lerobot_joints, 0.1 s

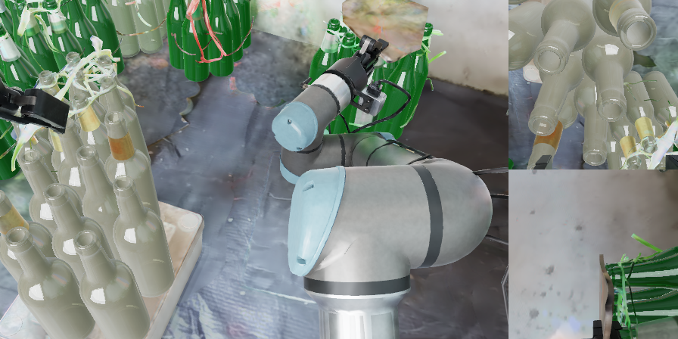R joints 103 -36 73 -219 -133 -87, 839 -138 273, 87 -50 1, 3 5 -100, 7. L joints 73 -127 111 -104 -82 -16, 374 341 426, 50 -1 -87, -1 100 -2, 87. Camera -4 1 850, 63 9 -77, 16 -99 2
{"right_j1.pos": 102.9, "right_j2.pos": -35.5, "right_j3.pos": 73.5, "right_j4.pos": -218.8, "right_j5.pos": -132.8, "right_j6.pos": -87.3, "right_grip.pos": 8, "left_j1.pos": 72.6, "left_j2.pos": -126.8, "left_j3.pos": 111.3, "left_j4.pos": -103.7, "left_j5.pos": -82.1, "left_j6.pos": -16.0, "left_grip.pos": 99}

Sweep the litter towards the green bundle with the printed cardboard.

{"right_j1.pos": 102.9, "right_j2.pos": -35.5, "right_j3.pos": 73.5, "right_j4.pos": -218.8, "right_j5.pos": -132.8, "right_j6.pos": -87.3, "right_grip.pos": 5, "left_j1.pos": 72.6, "left_j2.pos": -126.8, "left_j3.pos": 111.3, "left_j4.pos": -103.7, "left_j5.pos": -82.1, "left_j6.pos": -16.0, "left_grip.pos": 99}
